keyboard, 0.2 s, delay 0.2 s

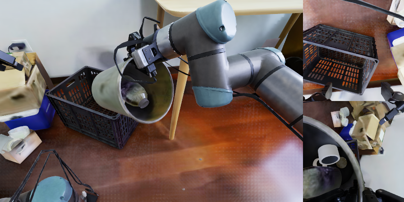R -74 255 479, -65 53 55, -41 -85 34, 5. L -532 326 542, 25 84 47, -96 17 22, 88. Camera 850, 0 67 74, 100 0 0

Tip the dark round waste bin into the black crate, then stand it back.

R> a36 f15 w41 i2 e2 j2 x5
